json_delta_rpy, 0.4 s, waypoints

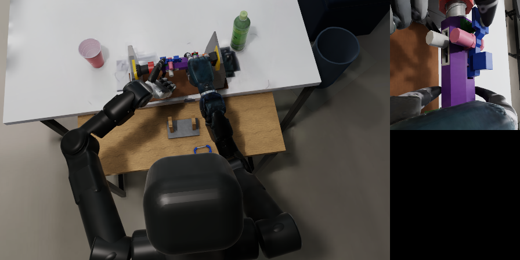R 613 -32 196, 60 51 -62, 71 3 70, 41, tips -20 93 158, -25 154 172, -25 101 110, -42 106 103, -57 111 98. L 609 45 210, 90 -44 2, 2 0 -100, 68, tips 7 82 167, 2 159 184, 26 102 112, 42 102 104, 58 110 101. Camera 7 -12 1219, 32 -2 -95, -11 -99 -1

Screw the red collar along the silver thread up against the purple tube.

{"right": {"position": {"x": -0.1, "y": 0.3, "z": 0.0}, "grip": 0.00, "thumb": {"thumb_x": 0.2, "thumb_y": -0.3, "thumb_z": 0.1}, "index": {"index_x": 0.0, "index_y": -0.1, "index_z": 0.0}}, "left": {"position": {"x": -6.2, "y": 15.0, "z": -1.9}, "rotation": {"roll": 0.4, "pitch": 2.4, "yaw": 4.0}, "grip": 1.00, "thumb": {"thumb_x": 0.0, "thumb_y": 0.4, "thumb_z": 0.0}, "index": {"index_x": 0.0, "index_y": -0.1, "index_z": 0.0}}}
